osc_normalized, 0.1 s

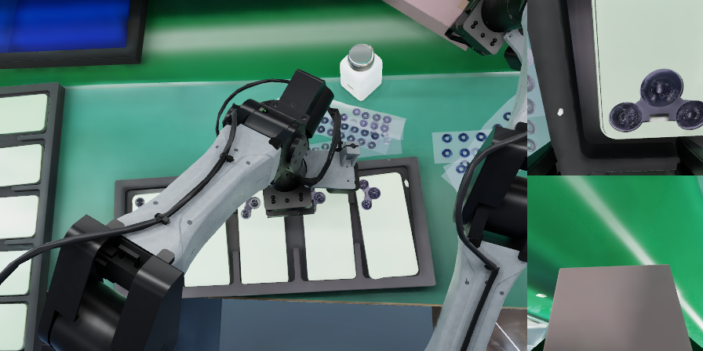R 574 -264 67, 40 32 -86, -80 58 -15, 48. L 320 -2 34, 2 -3 -100, -100 -8 -1, 67. Camera 130 -74 770, 27 15 -95, 3 -99 -15

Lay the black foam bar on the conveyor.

[0.000, 0.001, -0.037, -0.003, 0.003, -0.002, 0.24, 0.000, 0.000, 0.000, 0.000, 0.000, 0.000, -0.02]
